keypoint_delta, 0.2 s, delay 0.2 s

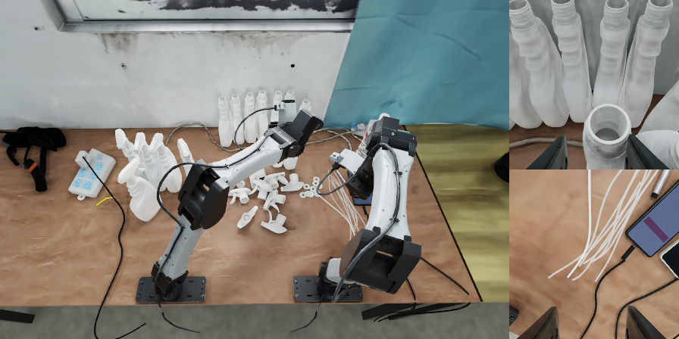R 299 686 382, 5 99 11, 71 -12 70, 42. L 87 687 625, -13 48 87, 99 2 14, 36. Camera 899, 1 84 55, 100 -1 0

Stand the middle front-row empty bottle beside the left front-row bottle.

R500500500497501497503500503 L501499514503499498511501502
